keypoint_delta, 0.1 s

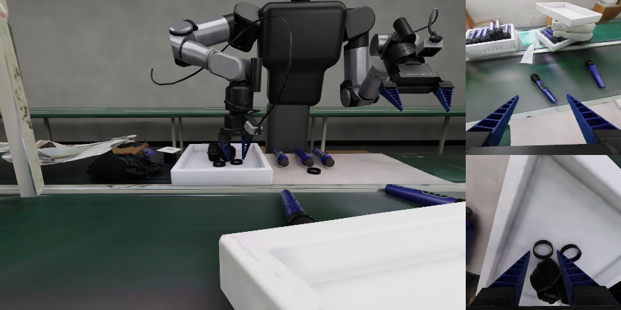R 11 223 797, 1 100 -1, -86 0 -52, 57. L 476 43 620, -12 60 -79, -99 -1 15, 103. Camera 262, 0 26 97, 100 0 0

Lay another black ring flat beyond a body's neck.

R500505501505500502497500498
